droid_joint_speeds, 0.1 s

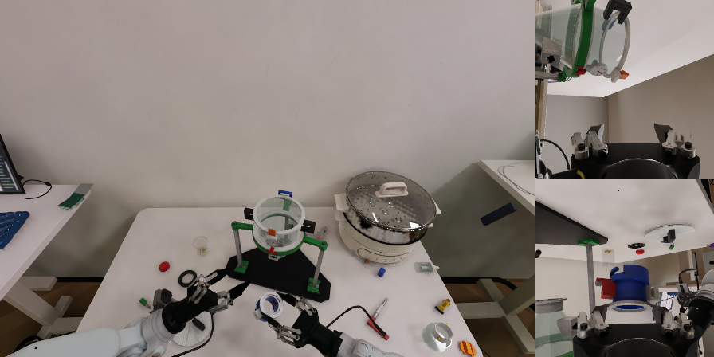R joints -79 54 8 111 -156 0 21, 385 -7 170, 58 80 -17, -80 60 9, 64. L joints 22 -36 64 -88 -132 23 74, 389 66 299, 29 -83 48, -3 49 87, 71. Camera 100 -9 833, 76 2 -65, 2 -100 -1

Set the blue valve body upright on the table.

[0.28, -0.04, -0.62, 0.09, -0.08, 0.51, -0.74, 0.74, 0.00, 0.00, 0.00, 0.00, 0.00, 0.00, 0.00, 0.20]
